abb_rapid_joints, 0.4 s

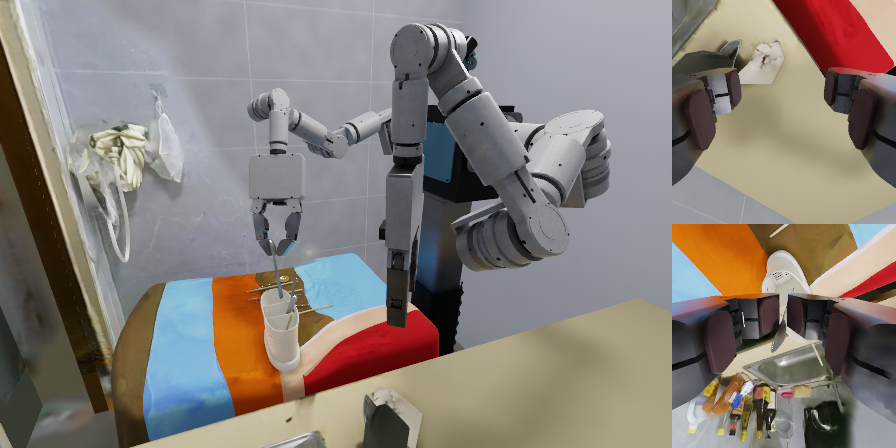R joints -19 109 82 -44 19 99 145, 627 81 233, 14 38 -91, -87 49 7, 18. L joints -151 -66 117 -106 -76 142 -23, 441 441 259, -7 -4 -100, -66 -75 7, 102. Camera 759 927 631, -32 -88 -34, -94 34 0
T_ROB_R: MoveAbsJ [-18.6,109.3,82.4,-44.4,19.2,99.4,145.4], vmax, fine, tool0;
T_ROB_R: g_MoveTo 17.5;
T_ROB_L: MoveAbsJ [-151.0,-66.2,117.5,-106.4,-75.8,141.6,-22.7], vmax, fine, tool0;
T_ROB_L: g_MoveTo 101.7;

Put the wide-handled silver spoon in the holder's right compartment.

T_ROB_R: MoveAbsJ [-20.0,108.0,80.2,-42.0,20.3,95.7,144.2], vmax, fine, tool0;
T_ROB_L: MoveAbsJ [-150.9,-66.0,117.4,-106.5,-75.7,141.6,-22.7], vmax, fine, tool0;
T_ROB_L: g_MoveTo 101.3;
